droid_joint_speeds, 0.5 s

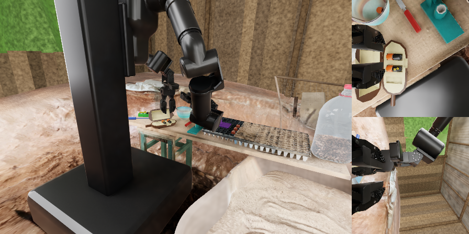R joints 25 -32 23 -74 -47 -58 58, 242 -164 228, 55 81 19, 83 -54 -10, 30. L joints -63 13 -112 -106 -3 66 -52, 272 -17 88, 0 0 -100, -82 57 0, 25. Camera -701 -649 447, 82 48 -32, 51 -86 0

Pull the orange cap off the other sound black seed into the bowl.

[0.00, 0.00, 0.00, 0.00, 0.00, 0.00, 0.00, 0.63, 0.04, 0.01, 0.02, 0.02, -0.10, -0.01, -0.07, 0.68]
